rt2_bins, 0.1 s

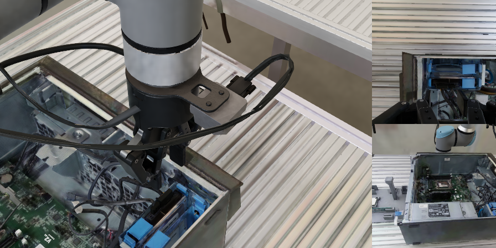R 565 157 233, -1 -1 -100, 0 -100 1, 41. Camera 825 -116 729, -43 52 -74, 77 64 0

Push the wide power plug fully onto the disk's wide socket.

0 128 128 128 128 128 128 7
